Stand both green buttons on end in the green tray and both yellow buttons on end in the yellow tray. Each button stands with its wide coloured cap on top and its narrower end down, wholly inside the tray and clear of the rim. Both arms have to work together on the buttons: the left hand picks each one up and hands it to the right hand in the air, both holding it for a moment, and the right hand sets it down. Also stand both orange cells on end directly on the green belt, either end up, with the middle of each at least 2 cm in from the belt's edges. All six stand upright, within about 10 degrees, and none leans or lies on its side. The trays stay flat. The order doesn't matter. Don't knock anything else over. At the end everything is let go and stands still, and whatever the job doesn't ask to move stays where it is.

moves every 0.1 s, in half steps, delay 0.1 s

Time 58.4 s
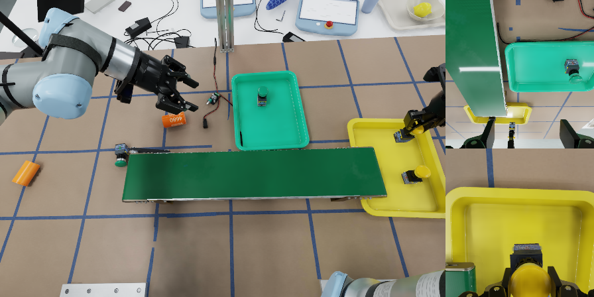C566 R632668335499600501600501501040 L478630343570572500499501600071

R510498494
R506498498
hold
hold
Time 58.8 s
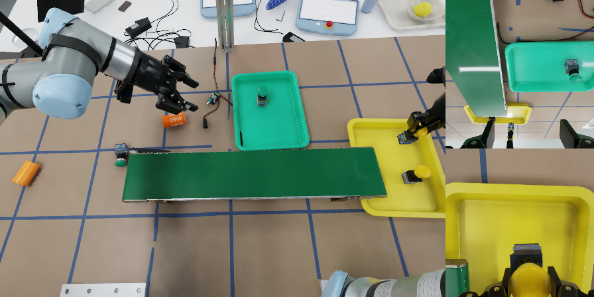C566 R635668333500600500600500501040 L478630343570572500499501600071

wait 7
L496502500502502500500
L490510500506504502500
L478520502510510506500
L462536502518516512500
L446552502524522518500
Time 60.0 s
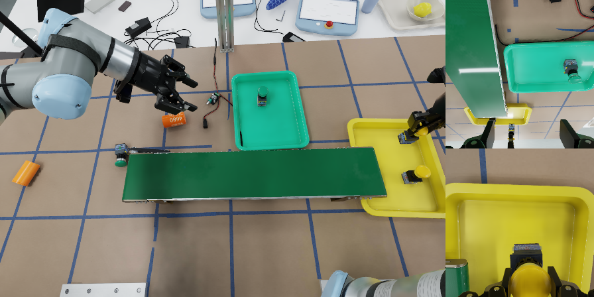C566 R635667333500600500600500501040 L477630343570572501500499600071

L430566503530530524500
L414578503534538528500
L400588501538544534500
L388596499540552538500
